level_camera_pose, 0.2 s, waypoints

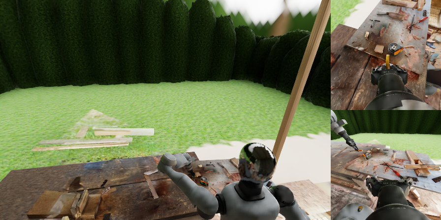R 725 1172 953, -36 59 72, 91 3 42, 102. L 272 1210 1146, 33 93 18, 48 0 -88, 17. Camera 1299, 0 39 92, 100 0 0
R681793488464559572591503542102 L568802537533593518548500412017

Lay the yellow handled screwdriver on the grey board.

L580802530532593519552499415000
